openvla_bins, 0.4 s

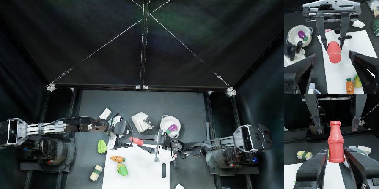R -10 232 1033, -99 -14 10, 17 -88 44, 28. L -47 208 1009, 79 39 47, -16 88 -45, 60. Camera 1256, 2 -44 -90

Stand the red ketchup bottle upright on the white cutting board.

128 128 128 128 128 128 0 128 127 129 128 128 128 77
